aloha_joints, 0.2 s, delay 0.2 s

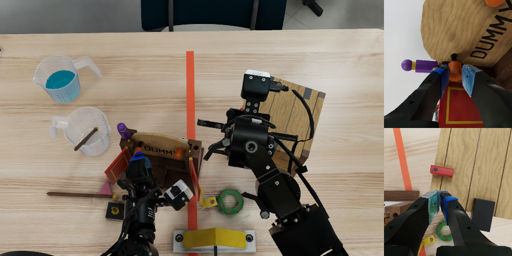R joints 15 10 -29 105 -3 -40 -84, 332 -100 184, 57 -10 -82, -18 -98 0, 0. L joints 11 -8 30 69 69 36 22, 295 102 103, 99 5 -14, -12 -26 -96, 15. Camera 1 2 865, 43 0 -90, 0 -100 0
[0.200, -0.145, 0.532, 1.206, 1.205, 0.632, 0.388, 0.16, 0.268, 0.169, -0.498, 1.834, -0.057, -0.695, -1.467, 0.00]

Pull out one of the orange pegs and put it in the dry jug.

[0.248, -0.163, 0.536, 1.235, 1.219, 0.655, 0.396, 0.10, 0.268, 0.169, -0.498, 1.834, -0.057, -0.695, -1.467, 0.00]
